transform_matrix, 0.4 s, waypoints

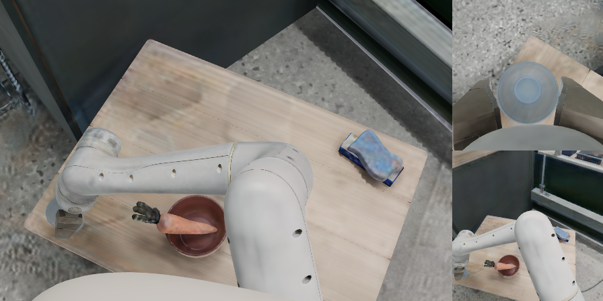R 460 402 80, -10 43 -90, 97 23 0, 75. Camera 105 -13 1272, 42 6 -90, 13 -99 0
matrix: -0.208 0.973 -0.103 0.460 0.874 0.232 0.426 0.402 0.438 -0.002 -0.899 0.080; gripper: 0.075

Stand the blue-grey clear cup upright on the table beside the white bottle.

matrix: -0.184 0.979 -0.089 0.491 0.885 0.205 0.418 0.317 0.427 -0.001 -0.904 0.194; gripper: 0.035
